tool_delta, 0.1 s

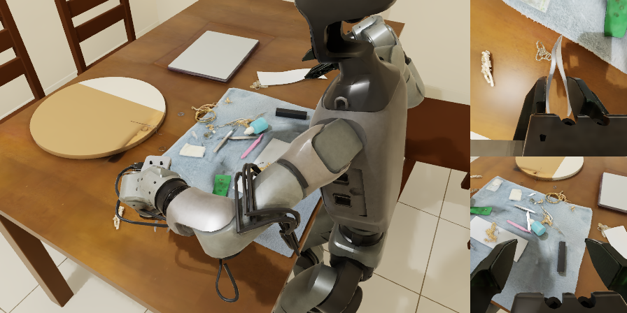R 184 480 844, -81 58 5, 8 1 100, 82. L -148 610 484, 8 89 45, 99 -3 -11, 23. Camera 661, 0 68 73, 100 0 0

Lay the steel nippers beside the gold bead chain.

L454491495492497520477
